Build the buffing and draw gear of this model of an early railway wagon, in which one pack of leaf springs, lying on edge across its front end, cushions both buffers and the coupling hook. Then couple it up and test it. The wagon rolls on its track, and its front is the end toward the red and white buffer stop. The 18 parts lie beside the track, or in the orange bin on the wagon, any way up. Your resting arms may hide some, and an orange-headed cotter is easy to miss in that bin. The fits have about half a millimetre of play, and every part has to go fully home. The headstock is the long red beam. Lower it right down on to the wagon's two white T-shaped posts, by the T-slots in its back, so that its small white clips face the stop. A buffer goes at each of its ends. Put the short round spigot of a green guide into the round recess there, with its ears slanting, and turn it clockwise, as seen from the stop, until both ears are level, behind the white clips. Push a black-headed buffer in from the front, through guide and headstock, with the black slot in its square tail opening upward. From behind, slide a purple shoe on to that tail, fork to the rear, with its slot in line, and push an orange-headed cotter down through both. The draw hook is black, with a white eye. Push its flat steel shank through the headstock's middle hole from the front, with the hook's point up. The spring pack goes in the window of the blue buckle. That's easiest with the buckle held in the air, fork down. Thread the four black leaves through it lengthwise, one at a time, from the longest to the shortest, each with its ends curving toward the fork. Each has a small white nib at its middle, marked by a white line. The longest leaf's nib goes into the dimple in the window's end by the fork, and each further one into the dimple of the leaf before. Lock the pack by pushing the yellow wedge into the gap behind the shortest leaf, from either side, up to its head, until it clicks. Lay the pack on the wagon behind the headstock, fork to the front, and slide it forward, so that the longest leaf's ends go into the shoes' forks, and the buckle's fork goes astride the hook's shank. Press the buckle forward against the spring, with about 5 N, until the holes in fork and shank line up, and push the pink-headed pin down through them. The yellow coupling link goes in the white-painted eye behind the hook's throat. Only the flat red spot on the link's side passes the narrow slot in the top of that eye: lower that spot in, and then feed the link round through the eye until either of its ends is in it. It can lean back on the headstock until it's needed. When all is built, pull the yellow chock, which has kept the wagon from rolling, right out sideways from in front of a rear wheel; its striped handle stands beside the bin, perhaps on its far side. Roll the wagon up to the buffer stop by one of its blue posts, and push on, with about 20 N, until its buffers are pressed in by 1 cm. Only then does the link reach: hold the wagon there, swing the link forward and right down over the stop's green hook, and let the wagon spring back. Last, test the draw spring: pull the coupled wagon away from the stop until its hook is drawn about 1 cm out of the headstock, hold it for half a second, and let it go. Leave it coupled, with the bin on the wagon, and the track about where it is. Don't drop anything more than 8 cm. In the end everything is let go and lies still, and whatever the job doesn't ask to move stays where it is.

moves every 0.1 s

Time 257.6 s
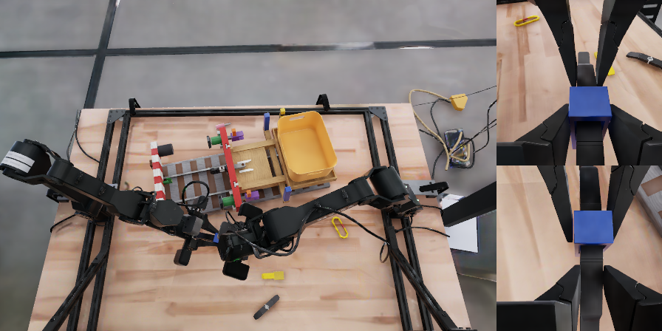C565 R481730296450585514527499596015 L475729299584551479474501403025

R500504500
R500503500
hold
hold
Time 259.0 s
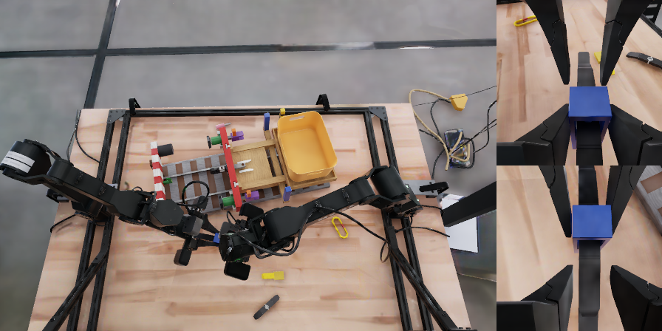C565 R483729296451586514526499597025 L475729299584551479474501403025

R520485488500493500500
R521499482500486500500
R522512478501482499500
R522515476500481499500
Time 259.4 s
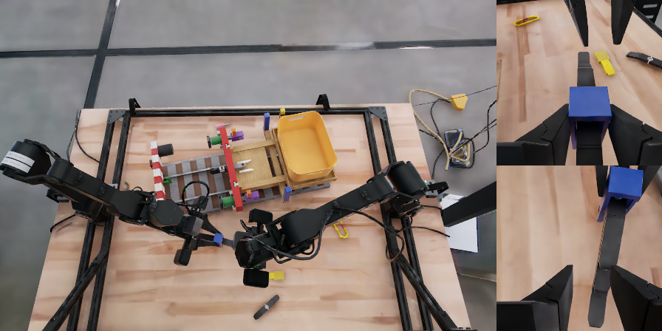C565 R492728288449586505508499600025 L475729299584551479474501403025

R522517477500481499500
R521516477500481500500
R521515477500481500500
R521516476500480500500
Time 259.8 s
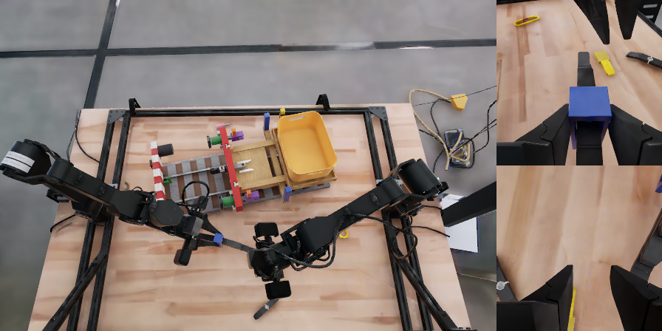C565 R500735279450586491481499598025 L475729299584551479474501403025

R521516477500481500500
R522517476500481500500
R513509486500488500500
R511508488500490500500
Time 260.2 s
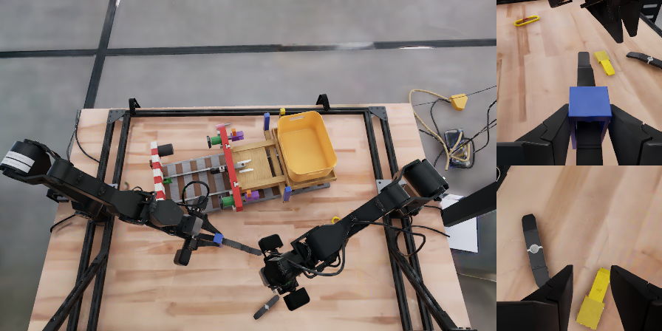C565 R508740272454586480460500592025 L475729299584551479474501403025

R511509487501489500500
R514510485500488499500
R508505491500493500500
R506505494500495500500
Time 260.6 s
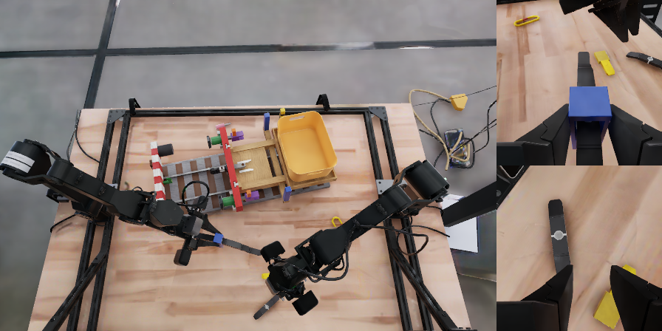C565 R512743267457587475449500586025 L475729299584551479474501403025

R507506493500494500500
R507505493500494500500
R506504494500495500500
R504503496500496500500
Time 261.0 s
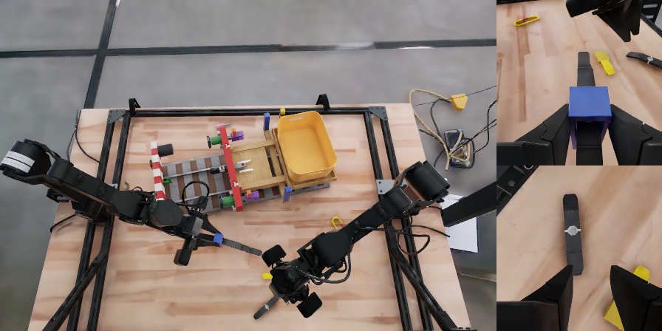C565 R514744265459587472443500582025 L475729299584551479474501403025

R504503497500497500500
R503503497500497500500
R503503497500497499500
R504503497500497499500
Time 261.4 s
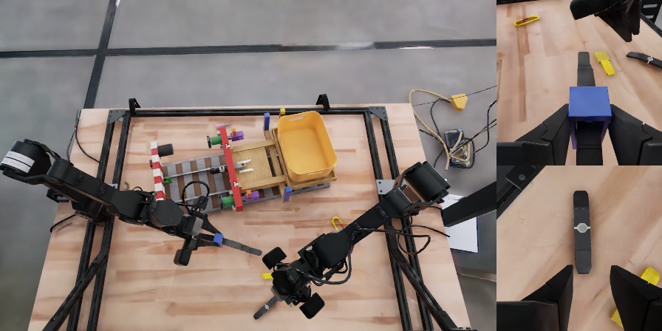C565 R515745264460587470440500580026 L475729299584551479474501403025

R502502497
R501502499
R500500499
hold
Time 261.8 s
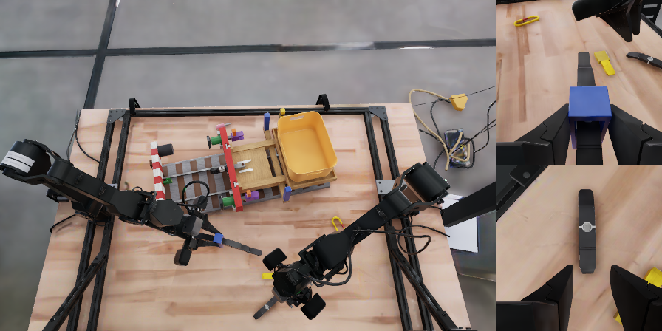C565 R516746263461587469439500579026 L475729299584551479474501403025

hold
R495510496500499500506
R491520493500499500506
R491521493
R492516493
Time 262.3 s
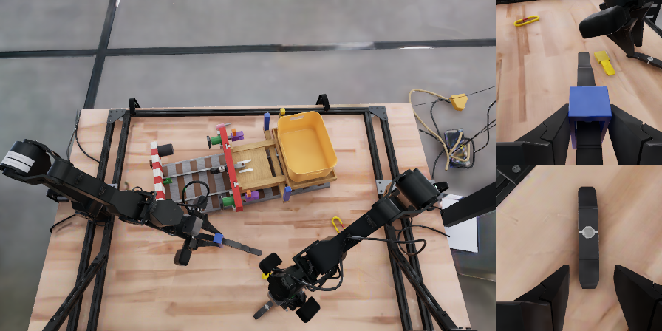C565 R513753261461587469438500579031 L475729299584551479474501403025

R495509496
R497505498
R499502499
hold
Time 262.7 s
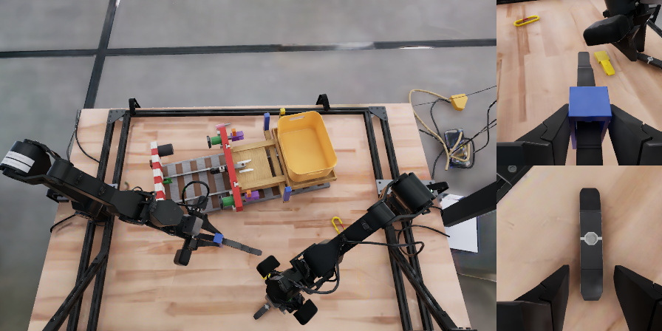C565 R512754260461587469438500578031 L475729299584551479474501403025

hold
hold
R500500500500500500469
R500500500500500500469
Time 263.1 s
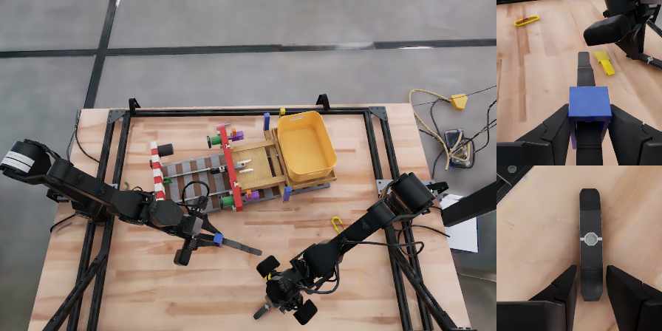C565 R512754260461587469438500578017 L475729299584551479474501403025

R500500500500500500480
R501501500500500500486
R500501500500500500486
R500500500500500500486
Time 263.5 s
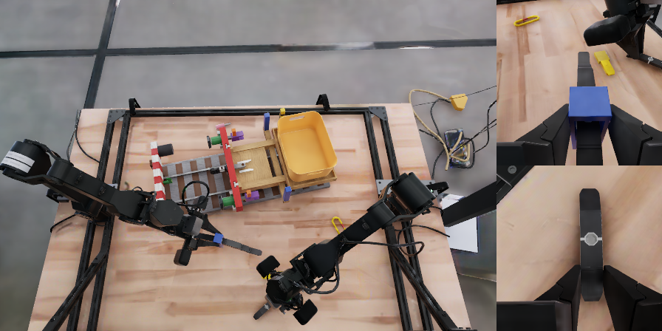C565 R512754260461587469438500578015 L475729299584551479474501403025

R500497500
R500495500
R500488500
R500483500
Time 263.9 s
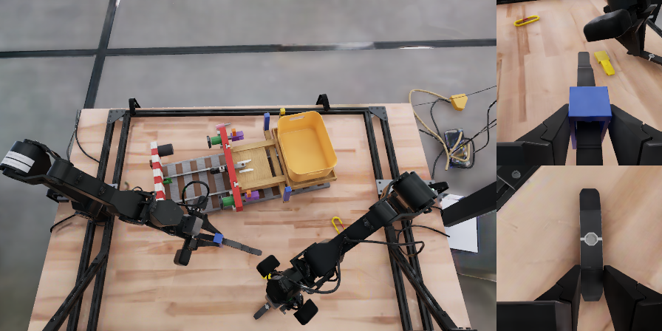C565 R512752260462587469438500578015 L475729299584551479474501403025

R500479500
R500476500
R500484499
R500494500
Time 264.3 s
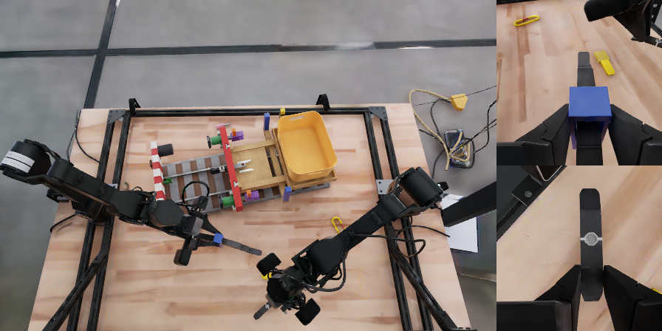C565 R512745260461587469438500578015 L475729299584551479474501403025

hold
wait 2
R495489508501507501490
R490480516501514501490
R486477522500519501490
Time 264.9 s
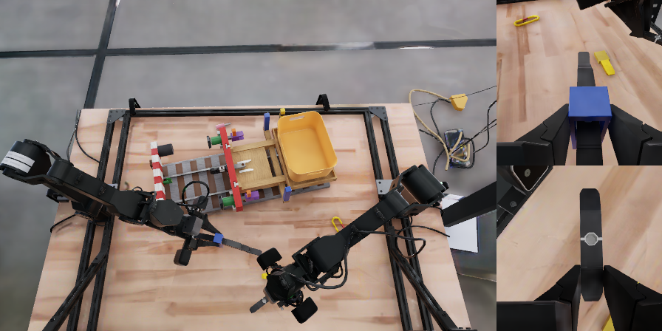C565 R509740264457587475448499585015 L475729299584551479474501403025

R486480523500520501490
R487484523500520502490
R487485523500520503490
R488487524500520503490
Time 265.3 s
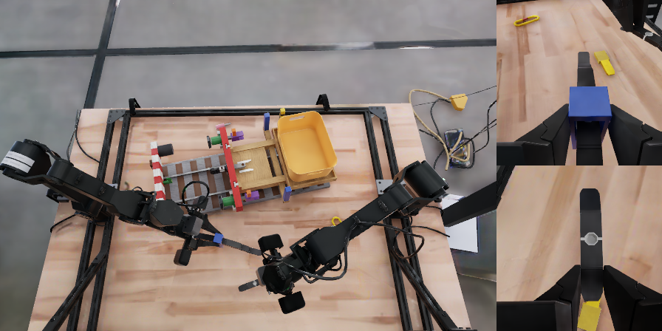C565 R504734272450586488473497596015 L475729299584551479474501403025

R489488524500519503490
R490489524499519503490
R490490524499519504490
R494495514499512502490
